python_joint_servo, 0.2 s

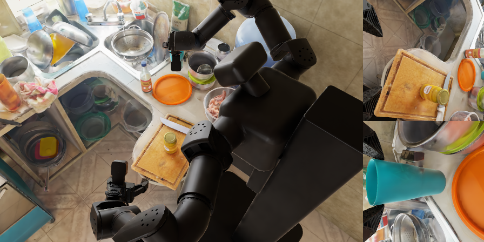R joints -115 -24 141 -99 12 39 64, 609 -278 196, 48 -53 -70, 74 67 0, 79. L joints -51 126 -94 -128 51 -12 -32, 245 369 166, 42 -56 -71, -80 -60 -1, 85. Camera -212 580 1222, 39 -42 -82, -74 -68 0
right.servo_j([-2.008, -0.422, 2.457, -1.720, 0.202, 0.689, 1.120])
right.gripper.move(0.079)
left.servo_j([-0.883, 2.195, -1.637, -2.228, 0.893, -0.208, -0.554])
left.gripper.move(0.085)

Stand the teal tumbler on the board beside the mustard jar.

right.servo_j([-1.991, -0.337, 2.390, -1.795, 0.237, 0.776, 1.200])
right.gripper.move(0.038)
